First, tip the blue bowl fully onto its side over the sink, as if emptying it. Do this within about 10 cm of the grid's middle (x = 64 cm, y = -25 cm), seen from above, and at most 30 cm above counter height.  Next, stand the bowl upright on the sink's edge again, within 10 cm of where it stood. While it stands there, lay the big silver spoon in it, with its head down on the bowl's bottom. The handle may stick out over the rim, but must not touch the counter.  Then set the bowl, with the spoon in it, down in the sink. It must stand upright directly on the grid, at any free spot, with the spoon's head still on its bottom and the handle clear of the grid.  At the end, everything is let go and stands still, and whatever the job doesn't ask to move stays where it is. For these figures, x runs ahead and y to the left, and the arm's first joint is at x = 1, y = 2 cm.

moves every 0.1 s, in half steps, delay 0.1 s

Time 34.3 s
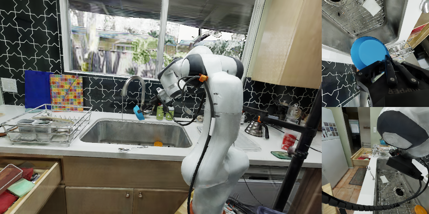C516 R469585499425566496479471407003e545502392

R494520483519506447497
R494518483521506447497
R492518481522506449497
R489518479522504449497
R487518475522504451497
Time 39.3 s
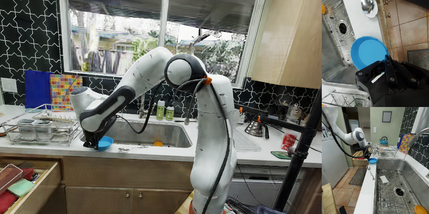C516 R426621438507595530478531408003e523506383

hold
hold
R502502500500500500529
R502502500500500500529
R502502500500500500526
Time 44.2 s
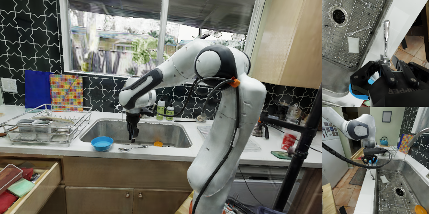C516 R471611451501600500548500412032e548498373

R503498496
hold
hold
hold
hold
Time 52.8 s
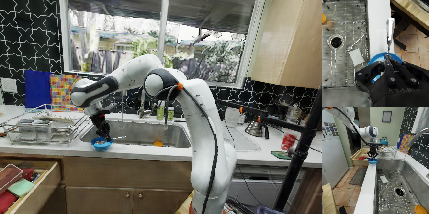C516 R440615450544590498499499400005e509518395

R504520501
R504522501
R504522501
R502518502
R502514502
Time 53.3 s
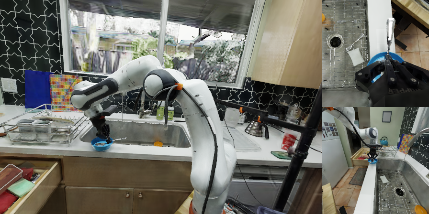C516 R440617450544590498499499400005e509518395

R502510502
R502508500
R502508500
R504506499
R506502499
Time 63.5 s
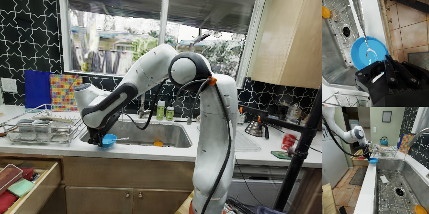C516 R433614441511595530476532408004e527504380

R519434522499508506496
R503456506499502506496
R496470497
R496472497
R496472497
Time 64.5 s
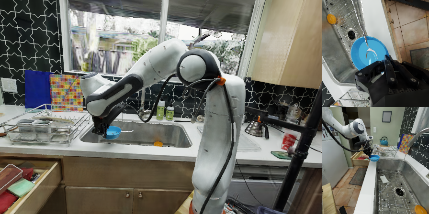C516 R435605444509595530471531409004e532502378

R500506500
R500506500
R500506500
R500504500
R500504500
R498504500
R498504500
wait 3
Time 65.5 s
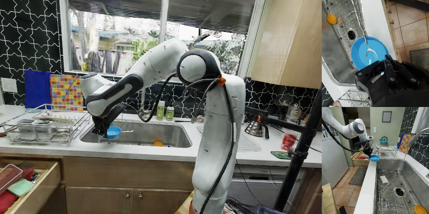C516 R436606444509595529472531409004e532502378

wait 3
R510500515500506500496
R524500527500512500496
R546502545500522500496
R562504559500530500496
R561504553500530500496
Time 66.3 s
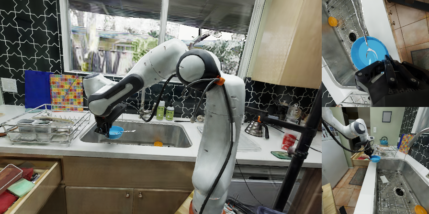C516 R440606449512595528467531411004e533502378

R565504554500532500496
R569502552502534500496
R574502555502536502496
R555502539502528502496
R560502541502530502496
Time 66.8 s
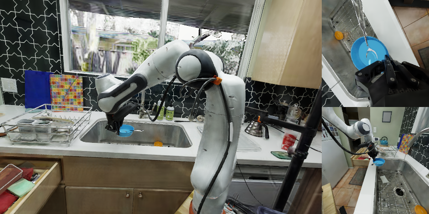C516 R452607461517595526450531419004e534502381

R562502543502532500496
R571502551500536500496
R555500539500528500496
R556502543500528502496
R558504545502532500496
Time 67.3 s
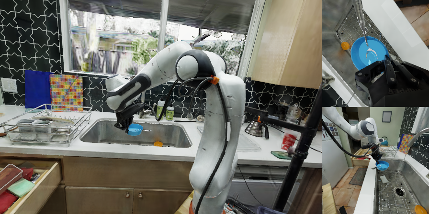C516 R462607469520595523439530427004e535502383

R567506554502536500496
R552506542502528500496
R552508548502528500496
R553510550500532500496
R560510561500536500496
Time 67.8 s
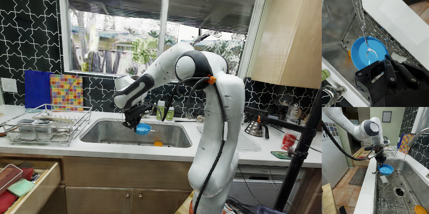C516 R473609478524595520428531438004e536502385

R545508549500528500496
R547508552502530500496
R549512554502532498496
R558514561502536498496
R545510549500528498496
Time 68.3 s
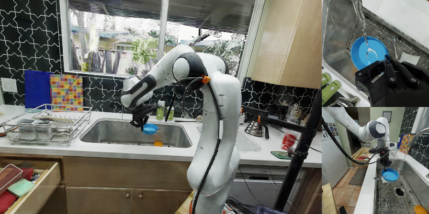C516 R484611487526595515419531451004e535503389

R545514553500530500496
R549516554502532500496
R558520563502536498496
R545516549502528498496
R545520551500528498496
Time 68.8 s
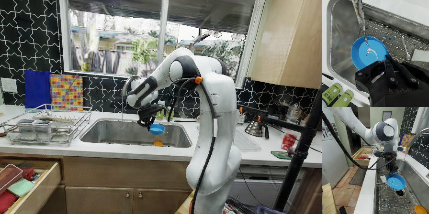C516 R495615497529595511411531465004e534506395

R545524555500530498496
R554530562500534498496
R543524551500528498496
R545530551502528498496
R545536553502530498496
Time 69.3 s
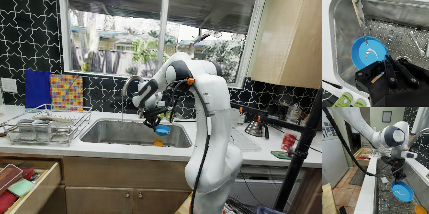C516 R503619505530595506407531477004e532509401

R552542558502532498496
R538534548502526500496
R539542550502524500496
R537550550502526500496
R541560555502528500496
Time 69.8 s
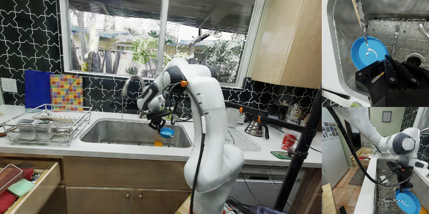C516 R513627513531595501405531492004e530514409

R530550547502522500496
R526560545504518499496
R519570542504518499496
R521582542504518499496
R516564534504514499496
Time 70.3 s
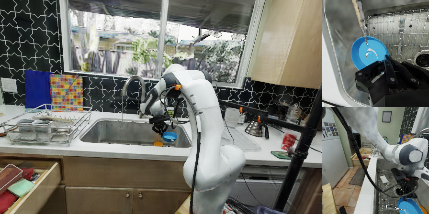C516 R518637517531595498405531500004e528520416

R512572531504512499496
R505578526504510501496
R503588522504508501496
R502568518504508501496
R500574516504508501496
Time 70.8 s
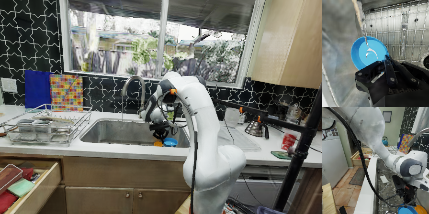C516 R520652520532595497405532502004e525527422

R498578514504506501496
R496580515504506501496
R496570513504506501496
R496564513504506501496
R494554513504506501496
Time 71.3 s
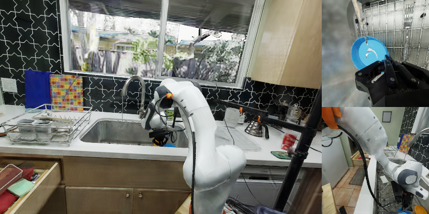C516 R521664520532595497405532503004e523534426

R494548513504506503496
R493540511502506504496
R493534511502506504496
R493530511502506504496
R493528511502506504496
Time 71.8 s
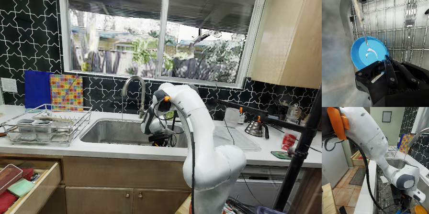C516 R521671520533594497406533503004e522538428

R495526509502506504496
R495526509502506504496
R495524509504506503496
R493518509504506503496
R493514509502506504496
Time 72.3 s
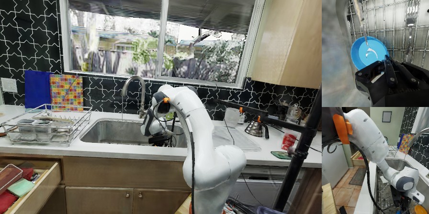C516 R521674520533595497406533503004e521540429

R493510507502506504496
R493508507502506504496
R495506507502506504496
R495506507502506504496
R497506506
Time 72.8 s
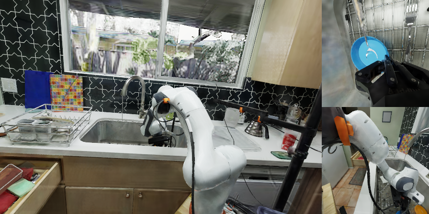C516 R520675521531595497405531505004e522541430

R499504504
R500504502
hold
hold
hold
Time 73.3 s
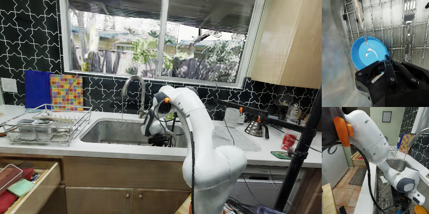C516 R520675521531595497405531506004e522541430

R500502500500498498520
R500502500500498498520
R500502500500498498519
R502500502500500498509
R504496501
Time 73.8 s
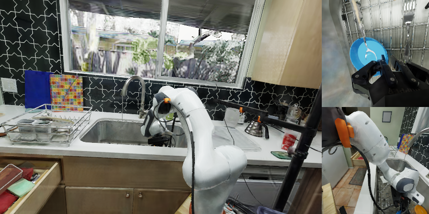C516 R519676521531595497405531506025e522541431

R504494501
R504494501
R504494499
R504496498
R504496498
R504496498
R498476496
R490456497
R479416497500500500505
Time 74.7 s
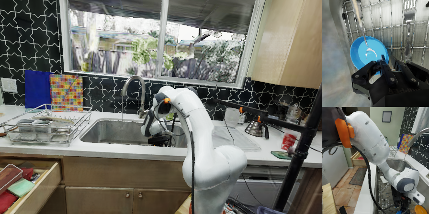C516 R519675522531595498405531506025e523540430

R471380496500500500505
R471354492500500500516
R472344487500500500512
R480344482498500500525
R488348481498498500516
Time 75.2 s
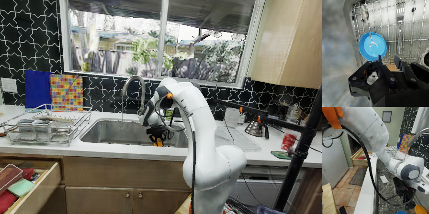C516 R515652524531595498405531507042e524531424

R494352483498498500534
R496354482498498500524
R498372482496496501527
R496390484496494501518
R496432484496494501509
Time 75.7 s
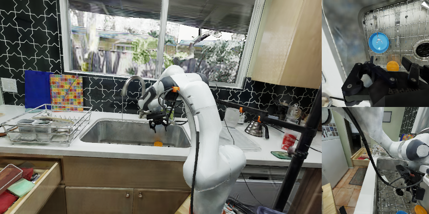C516 R514626524532595498406532509088e527522417

R496468486496494501500
R497492488496492501500
R497502488496492501500
R497502490496492501500
R497502490496492501500
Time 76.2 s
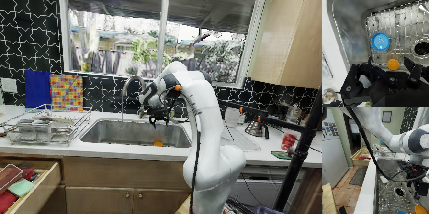C516 R514621523532595498405532508088e528520415

R497502490496494501500
R497502492
R497502494
R498500496
hold
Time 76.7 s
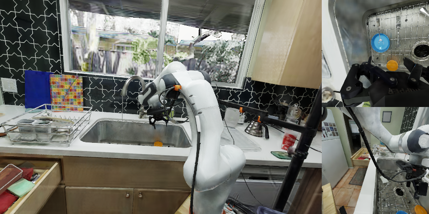C516 R514622522532595498406532505088e528520415

hold
R498500496
hold
hold
hold
hold
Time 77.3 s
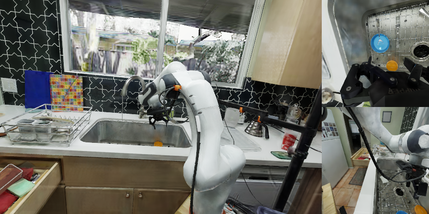C516 R514622522532595497405532506088e528520415

hold
hold
hold
hold
hold
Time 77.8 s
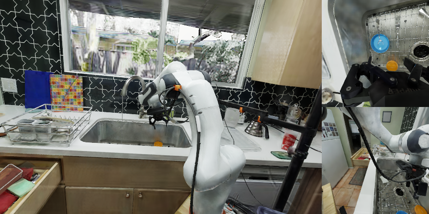C516 R514622522531595497405532506088e528519415

hold
hold
hold
hold
hold
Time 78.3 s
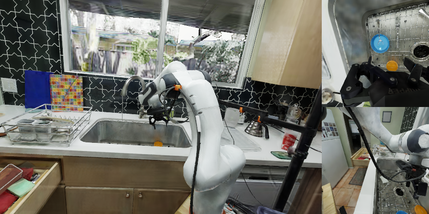C516 R514622522531595497405532506088e528519415

done
